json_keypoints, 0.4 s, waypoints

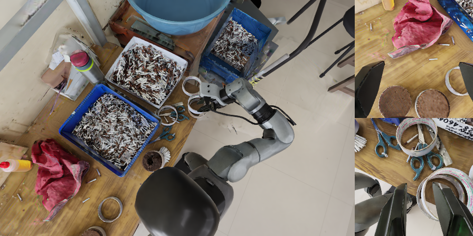R 174 -269 108, 44 53 -72, 61 -77 -20, 26. L 215 364 205, 71 -34 -62, -40 -92 4, 82. Camera 92 -36 794, 16 -20 -97, -75 -66 1
{"right": {"points": [121.2, -332.9, 195.4, 159.6, -251.3, 112.9, 187.6, -286.4, 104.0]}, "left": {"points": [129.2, 404.7, 278.9, 194.4, 317.7, 207.0, 234.6, 411.0, 202.5]}}

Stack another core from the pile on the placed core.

{"right": {"points": [114.4, -354.1, 190.1, 152.1, -273.5, 106.3, 180.1, -309.9, 97.0]}, "left": {"points": [129.3, 404.4, 279.0, 194.4, 317.4, 207.1, 234.7, 410.8, 202.7]}}
